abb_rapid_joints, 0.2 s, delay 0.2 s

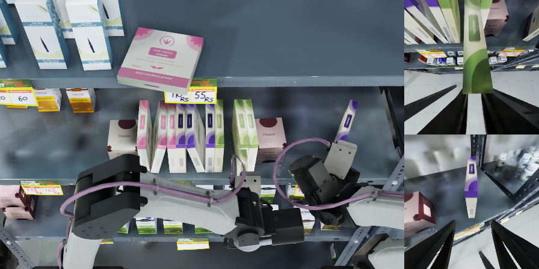R joints 41 66 16 -2 52 45, 255 -262 98, 80 -34 -49, -39 -92 1, 59. L joints -86 108 75 -50 -38 -82, 131 -47 113, 62 -5 -78, -3 -100 4, 21. Camera -340 44 1103, 56 0 -83, 0 -100 0
T_ROB_R: MoveAbsJ [41.2,66.1,15.5,-2.2,51.7,45.2], vmax, fine, tool0;
T_ROB_R: g_MoveTo 59.3;
T_ROB_L: MoveAbsJ [-85.7,108.1,75.5,-50.2,-37.9,-82.1], vmax, fine, tool0;
T_ROB_L: g_MoveTo 20.8;

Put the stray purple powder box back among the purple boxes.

T_ROB_R: g_MoveTo 59.6;
T_ROB_L: MoveAbsJ [-85.8,109.4,75.3,-53.7,-42.1,-82.3], vmax, fine, tool0;
T_ROB_L: g_MoveTo 8.9;
